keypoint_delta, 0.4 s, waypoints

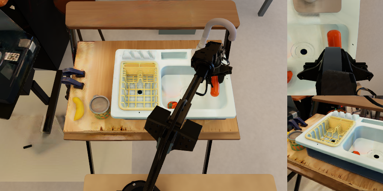R 229 649 376, 28 96 -1, 96 -28 -2, 21. Camera 723, 0 90 44, 100 0 0

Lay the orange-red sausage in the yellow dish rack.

R458486476471498516428517533
